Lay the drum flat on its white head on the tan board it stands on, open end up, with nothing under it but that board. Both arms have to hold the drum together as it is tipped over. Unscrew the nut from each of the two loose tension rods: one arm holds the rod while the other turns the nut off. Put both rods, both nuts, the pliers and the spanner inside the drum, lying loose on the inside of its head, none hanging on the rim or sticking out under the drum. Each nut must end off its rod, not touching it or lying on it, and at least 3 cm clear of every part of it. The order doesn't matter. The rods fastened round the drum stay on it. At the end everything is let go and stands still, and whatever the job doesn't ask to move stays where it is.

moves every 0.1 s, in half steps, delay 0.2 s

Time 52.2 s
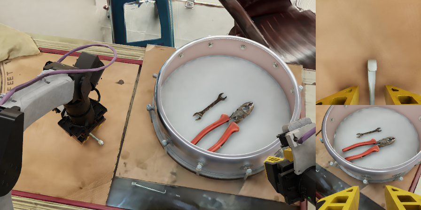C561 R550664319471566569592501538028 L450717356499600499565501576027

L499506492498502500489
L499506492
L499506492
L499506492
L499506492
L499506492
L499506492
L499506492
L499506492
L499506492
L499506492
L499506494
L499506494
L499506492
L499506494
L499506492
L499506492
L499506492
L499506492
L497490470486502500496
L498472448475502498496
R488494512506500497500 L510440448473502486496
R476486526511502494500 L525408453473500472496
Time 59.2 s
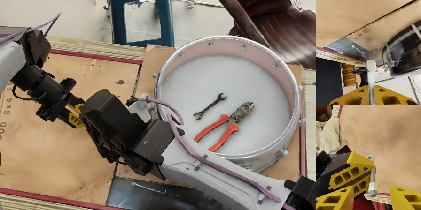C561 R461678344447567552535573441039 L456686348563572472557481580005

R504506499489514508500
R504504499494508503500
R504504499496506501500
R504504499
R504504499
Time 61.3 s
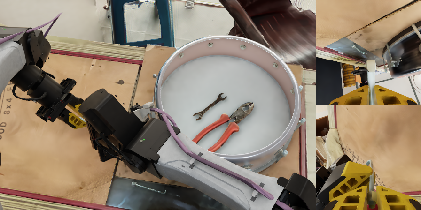C561 R460680345449568552520569430010 L455686348563572472557482580005

R498500500524468476500
R498500500549436450500 L498500500
R498500500570410430500 L498502502
R500500498580396418500 L496504503
R500500498585390413500 L495506505
R500500498587386411500 L493508507
R500500498588386409500 L491510510
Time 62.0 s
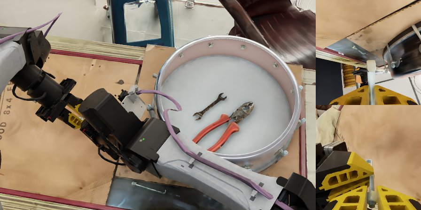C561 R460680345448568552563571469009 L455687348563573472558481580005

R502500498588386409500 L490514512
R502500498588384409500 L488514512
R504500499590386406500 L488516512
R502500500590386406500 L488516512
R504500499590386408500 L488516514
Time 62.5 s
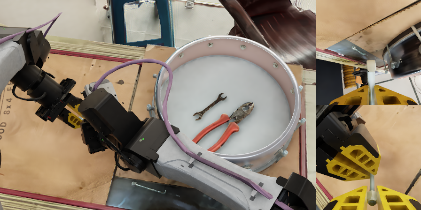C561 R459680344448569551582524552009 L455687348563573472558481579005

R504500501588388409500 L488514512
R504500499588388409500 L488514512
R504500499588388409500 L486516514
R504498499588386409500 L486516514
R504498499580398418500 L484518515
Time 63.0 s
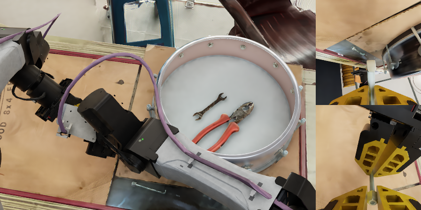C561 R459680344448569551522454586009 L455688349563572472557481580005

R504496497571410428500 L484518515
R504496497557428442500 L484518515
R506496497547442454500 L482518515
R506494497531464469500 L482518515
R506496497517480483500 L484518515
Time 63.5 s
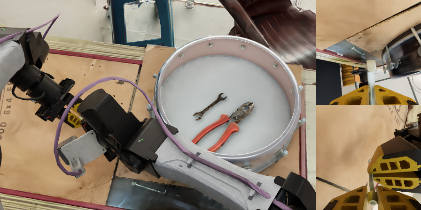C561 R459681344449569551452428550009 L455688349564571471556482581005

R506496499509490490500 L484518515
R506496499505496495500 L484518515
R506496497 L486516514
R506494497 L495506505
R503496495 L508496501
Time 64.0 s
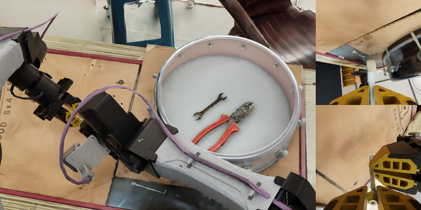C561 R459681344450569552439429535009 L452690350563572472556482581005

R503496495 L512492498
R503496495 L510494498
R503496495 L510496496
R501494496 L508496497
R502490498 L506496497
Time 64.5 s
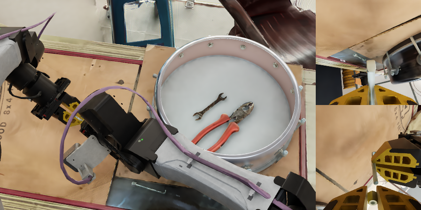C561 R459681344450570552438430535009 L451691351562573472557482580005

R500488498 L504496499
R500488498 L502496500
R500490498 L502496500
R500496500 L502496500
L502496500
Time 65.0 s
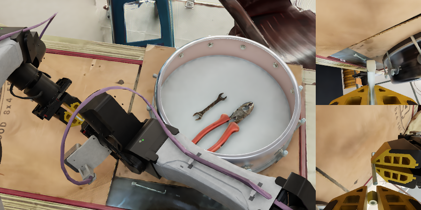C561 R460681344450569552438429535009 L452691351562573472557482580005

hold
hold
hold
R516498487495502493500
R532494474490502487500
R542458469492504489500 L497494507505506505497
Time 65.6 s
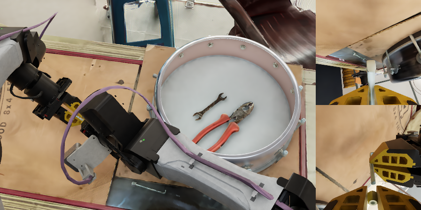C561 R460680344450569552438429535009 L452691351563572472557481580005

R546420470497506496500 L496490513511512508497
R556412481498512500500 L513476520528526512497
R565418489498518500500 L530472520539538514497
R590456504491530497500 L544466523549548516497
R612492514485540492500 L550458530557552517497
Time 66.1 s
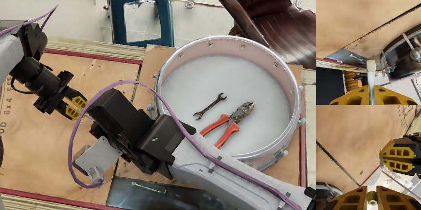C561 R468672338454573551436433539009 L454687354561575475561476575005

R633520523478550489500 L551456538565552516497
R643540521473552486500 L552456546569552515497
R645544517471554486500 L557462553573552514497
R642538513472554488500 L563464563575552514497
R642532511474554490500 L568474568577550514497
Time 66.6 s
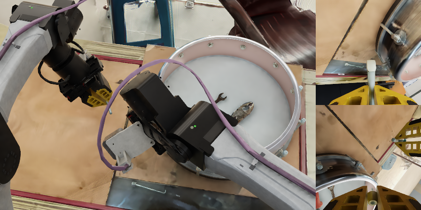C561 R490668342470579553447440559010 L468679359549586483582461541005

R640530512474554490500 L572480571577550514497
R641532509474554490500 L579492574575550514497
R639534510472552488500 L584494580575550514497
R641534507472552488500 L590500583575550514497
R639534508472552488500 L592506582573548514497
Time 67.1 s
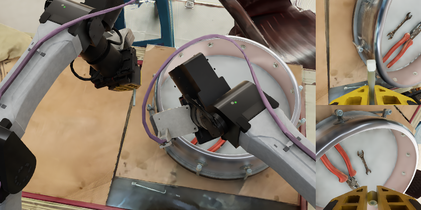C561 R517673347492588548469452582010 L484673365543590503590458496005

R637532508472552488500 L592504582575548512497
R633532509472552488500 L595498584577548512497
R630534515472550488500 L594498582575550510497
R628540518470550489500 L598498579575550510497
R615540520472546490500 L588524569563548514497
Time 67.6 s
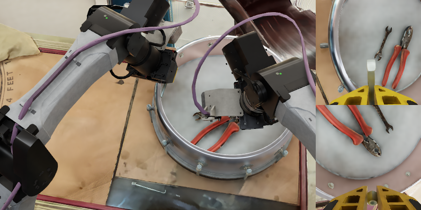C561 R545676350510593535499465594010 L503674372542588521584472454005

R603536522476542492500 L581546560552546518497
R576530518481532493500 L560568555536534521497
R557526515485524494500 L545584551524524520497
R532522507487514496500 L526592546513514520497
R516520499489506496500 L519592542507508519497
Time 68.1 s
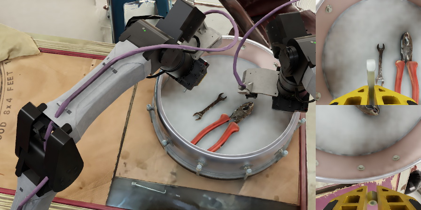C561 R567680357521596521525474593010 L518682377542586528567491427005

R506520497489502498500 L521586541507504515497
R504520497489502498500 L525582541506504513497
R504520497489502498500 L520572533508502509497
R504520497489502498500 L513562528508502509497
R502518498491502497500 L504552522506502509497
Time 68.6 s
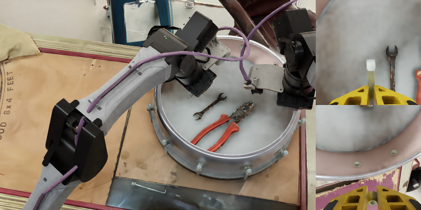C561 R569680358522596520528475593010 L523699381535590524564495424005

R504510497 L504548524507502507497
L504538522507502505497
L501526520509502505497
L501520520511502504497
L502518522511500504497
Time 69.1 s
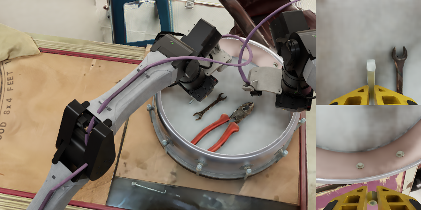C561 R569682357523596515529478593010 L523706382533592522564495423005

L501518520509500505497
L501518520509500503497
L503516520509502503497
L505508515508502501497
L504502512506500499497
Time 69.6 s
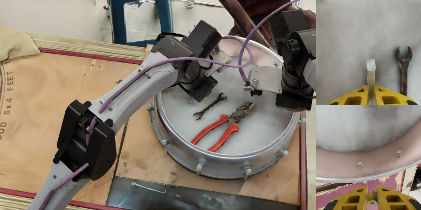C561 R570682357523596515529478593010 L523708383531592523564497423005

L503498508
L503498504
hold
hold
hold
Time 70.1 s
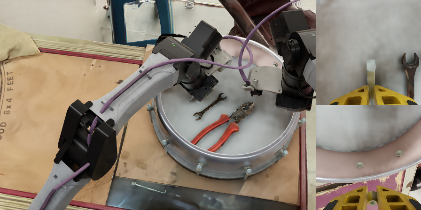C561 R570682357523596515529478593010 L524708385532591526564500423005

L500502498498500500518
L500502498498500500518
L500502498498500500513
hold
hold
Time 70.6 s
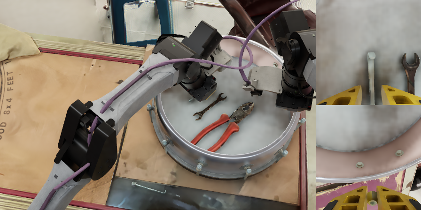C561 R570682357523596515529478593010 L524708385532591526564500423021

L498496498
L503478504504500497500
L507458507505500495500
L510432511512500488500
L510412511516500483500
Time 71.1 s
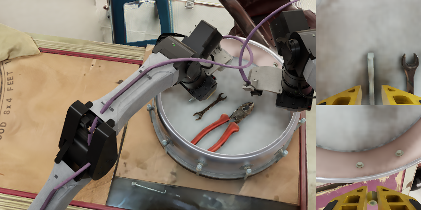C561 R570682357523596515529478593010 L524707385532591526564500423021

R488506476480500501500 L493416495516500483500
R478510453458500503500 L486394488519502479500
R459516486464500506500 L473372474520502474500
R445522521475500508500 L471358470523502470500
R438534528485498510500 L451372447517506477500
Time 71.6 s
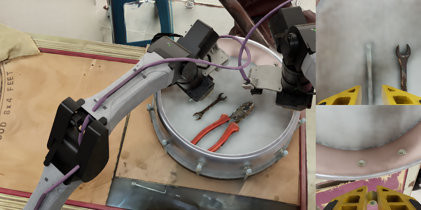C561 R569682357524597509529484594010 L521702382533590527564500423021

R439542524491496510500 L434390430510510486500
R454560516493498509500 L428416408504520499500
R466572530501500508500 L428438392501530508500
R478584524503500506500 L433458377497542519500
R485596507 L436474367494550525500
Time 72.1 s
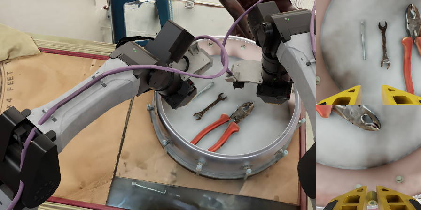C561 R561689364521598504529490595010 L509685368538588529560500420021

R493596479490500504500 L441480362493554530500
R497580466488500502500 L440484358493556532500
R494552477492500503500 L446484365497556529500
R492538487494500503500 L447484375501556528500
R491528495496500503500 L457504396504556526500
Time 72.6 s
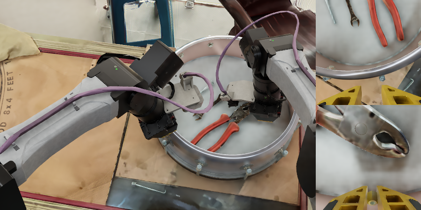C561 R562709361522598496530498596010 L499682345530594516534505406021

R491534495492500503500 L466524412504556526500
R492534491490500504500 L469562432501556530500
R492530489490500502500 L471588446499556533500
R490516489494500503500 L471598456497552533500
R490516489494500503500 L474604466495546531500
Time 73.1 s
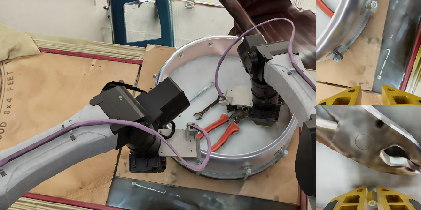C561 R562713361522597495530499596010 L494687326517598507498507400021

R492516491494500503500 L480584475494538523500
R492516491494500503500 L482562479495530517500
R492516491494500503500 L488532486497520509500
R492516491494500503500 L490514489499512504500
R492516491494500503500 L490506491498506502500
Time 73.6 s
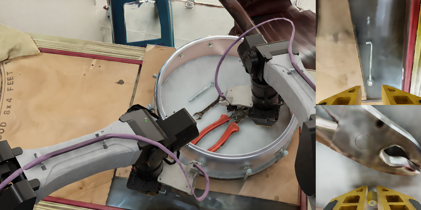C561 R562713361522597495530499596010 L491704321501600500473500404021

R492516491494500503500 L489506492
R492516491494500503500 L489504492
R492516491494500503500 L489506492
R492514491494498503500 L490504491
R492514491494498503500 L493500495
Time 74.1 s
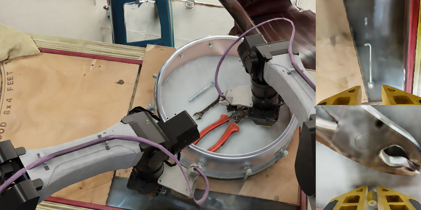C561 R562713361522597495530499595010 L491705320500600500470500404021

R492514491494498503500 L497496496
R492516491494498503500 L500496498
R492514491494498503500 L500496498
R492514491494498503500 L500496498
R492516491494498503500 L500494500
R492514491494498503500 L500494500
R492514491494498503500 L500494500
R492516491494498503500 L500494500
R492514491494498503500 L500496500
R492516491494498503500
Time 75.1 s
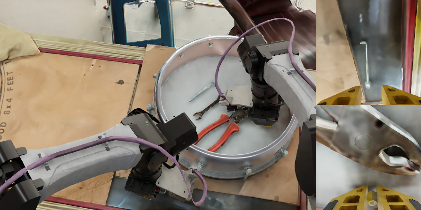C561 R562713361522597495530499595010 L490705320499600499470499405021

R492516491494498503500
R492514491494498503500
R492514491494498503500
R492516491494498503511 L500510498
R492514491494498503511 L502518500
R493488493496498503508 L502534500
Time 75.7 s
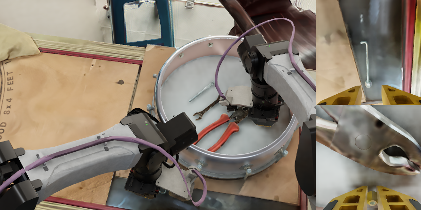C561 R562713361522597494530499595011 L490705320499600499470499405021

R496462499 L509546503
R494432501508500501500 L511550504
R494404503516498499500 L511548506
R498384502521498494500 L511546506
R499360508530498495500 L509542505
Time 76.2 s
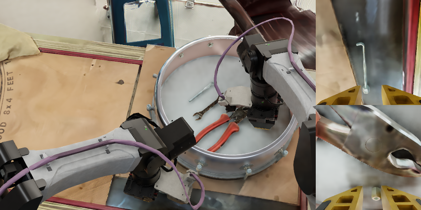C561 R560713360520598491530503595019 L490709319499600499470499405021

R502348512536498494500 L509538503
R506352513538500494500 L507536503
R510368511533500493500 L504534501
R511388508529500491500 L504532501
R511400508525500490500 L504530501
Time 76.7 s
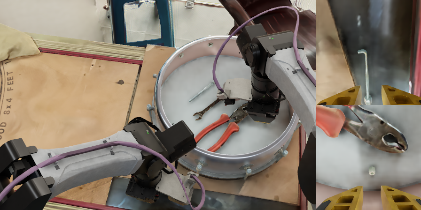C561 R558701360519598499530495595019 L490713319500600500470500405021

R513404506525500490500 L504530501
R513402506525500492500 L502530500
R513402506525500492500 L502530500
R513402506525500494500 L500530500
R511402506527500494500 L502530500
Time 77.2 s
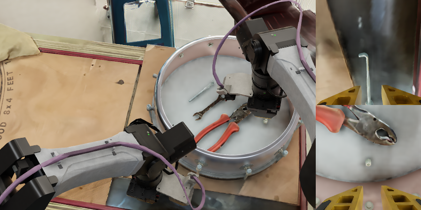C561 R558696360520598503530491595019 L491714320501600500470500405021

R511402506527500494500 L502530500
R513408506525500492500 L502528500
R513416506523500492500 L502524500
R513420506521500493500 L500524498
R513422506521500494500 L500522498
